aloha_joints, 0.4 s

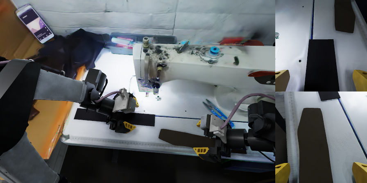R joints -14 90 29 -32 -50 -92, 208 -159 31, 16 76 -63, 98 -22 -2, 77. L joints -8 108 44 -18 58 78, 269 63 27, -3 -84 -53, -100 2 2, 79. Camera 47 5 567, 51 9 -85, 9 -99 -4
[-0.138, 1.878, 0.773, -0.306, 1.010, 1.358, 0.84, -0.251, 1.572, 0.502, -0.558, -0.877, -1.612, 0.82]

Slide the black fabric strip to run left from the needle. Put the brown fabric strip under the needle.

[-0.139, 1.929, 0.757, -0.242, 1.010, 1.373, 0.79, -0.252, 1.642, 0.482, -0.490, -0.875, -1.639, 0.79]
